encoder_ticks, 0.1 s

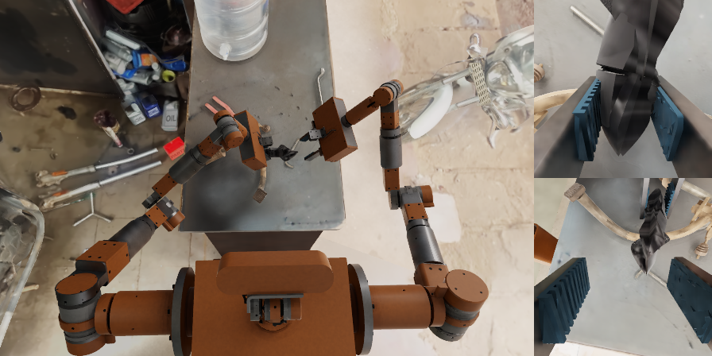R joints 149 -83 -102 -77 61 123 -60, 463 -128 219, -10 56 -82, 99 17 0, 56. L joints -128 -100 139 -92 -34 100 17, 489 0 131, 6 -39 -92, -99 -17 0, 29. Camera -9 14 1246, 34 -2 -94, -2 -100 1
3743,1100,892,1175,2743,3444,1369,56,594,910,3628,1001,1662,3188,2240,29

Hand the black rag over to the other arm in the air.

3743,1100,892,1175,2743,3444,1369,56,616,864,3659,979,1696,3193,2194,0
